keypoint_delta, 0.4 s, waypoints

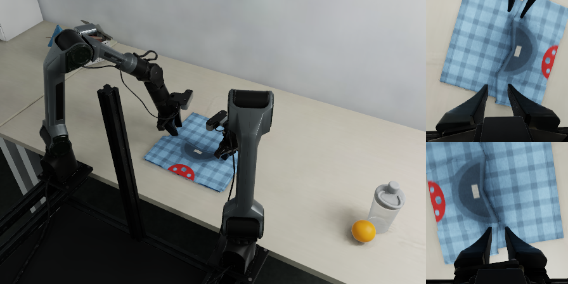R 44 924 958, -25 95 20, 65 1 76, 27. L -123 897 1049, 32 94 -8, -22 -1 -98, 39. Camera 955, 0 67 74, 100 0 0

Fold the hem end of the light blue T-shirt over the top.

R499457539491499490510500510 L454439492525497512501496524
